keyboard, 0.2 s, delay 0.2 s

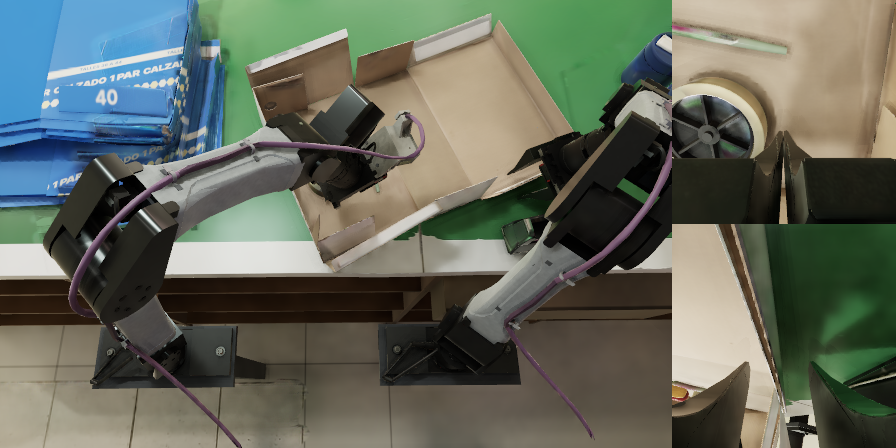R 331 771 338, -26 96 10, 36 20 -91, 44. L 23 744 309, 43 89 17, 38 0 -93, 0. Camera 796, 0 95 32, 100 0 0

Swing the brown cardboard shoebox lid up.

L> f7
